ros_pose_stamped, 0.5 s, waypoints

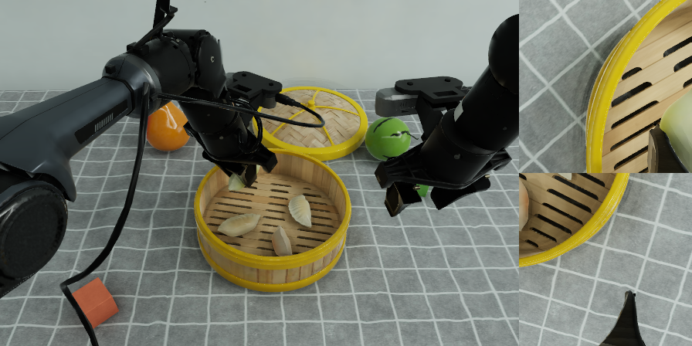R 364 -143 138, 20 12 -97, 26 -96 -6, 55. L 479 62 75, 20 -23 -95, -62 -78 6, 21. Camera 16 41 503, 73 -1 -68, 0 -100 0
right_pose: {position: {x: 0.3640, y: -0.1428, z: 0.1379}, orientation: {x: -0.985, y: -0.129, z: -0.109, w: 0.045}}
right_gripper: {position: 0.0551}
left_pose: {position: {x: 0.4789, y: 0.0616, z: 0.0752}, orientation: {x: 0.935, y: -0.320, z: 0.132, w: 0.078}}
left_gripper: {position: 0.0206}

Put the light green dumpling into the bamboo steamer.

right_pose: {position: {x: 0.3620, y: -0.1688, z: 0.1421}, orientation: {x: -0.985, y: -0.127, z: -0.109, w: 0.047}}
right_gripper: {position: 0.0563}
left_pose: {position: {x: 0.4819, y: 0.0452, z: 0.0500}, orientation: {x: 0.931, y: -0.329, z: 0.137, w: 0.081}}
left_gripper: {position: 0.0000}
